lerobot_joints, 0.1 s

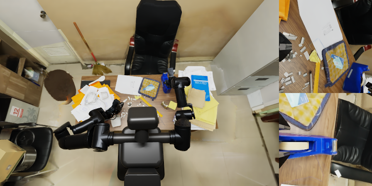R joints -29 -19 9 -87 -33 88 -10, 535 -271 140, 41 5 -91, 13 -99 0, 40. L joints 10 69 -38 -130 50 21 17, 322 168 140, 61 -46 -64, -61 -79 -1, 0. Camera -36 10 1388, 35 0 -94, -2 -100 0
{"right_j1.pos": -29.3, "right_j2.pos": -19.0, "right_j3.pos": 8.8, "right_j4.pos": -87.4, "right_j5.pos": -32.7, "right_j6.pos": 87.6, "right_j7.pos": -10.3, "right_grip.pos": 38, "left_j1.pos": 10.5, "left_j2.pos": 68.6, "left_j3.pos": -37.6, "left_j4.pos": -130.1, "left_j5.pos": 50.1, "left_j6.pos": 20.6, "left_j7.pos": 17.2, "left_grip.pos": 0}

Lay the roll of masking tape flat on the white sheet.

{"right_j1.pos": -35.0, "right_j2.pos": -19.7, "right_j3.pos": 11.7, "right_j4.pos": -79.8, "right_j5.pos": -34.4, "right_j6.pos": 87.6, "right_j7.pos": -11.1, "right_grip.pos": 37, "left_j1.pos": 15.2, "left_j2.pos": 72.3, "left_j3.pos": -37.3, "left_j4.pos": -130.7, "left_j5.pos": 50.0, "left_j6.pos": 14.8, "left_j7.pos": 18.7, "left_grip.pos": 0}
